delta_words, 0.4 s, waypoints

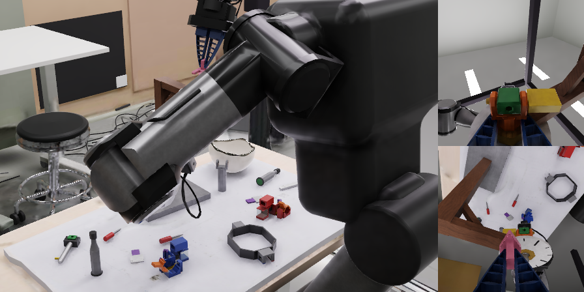R -36 373 1362, -23 93 -30, 89 8 -44, 8. L -47 451 1291, 33 -21 92, -94 1 34, 22. Camera 768, 0 40 92, 100 0 0

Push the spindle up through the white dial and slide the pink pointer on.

R right 6 near 12 tipnear 1 ccw 3 tipright 3 close 8 L down 1 tipaway 0 close 22
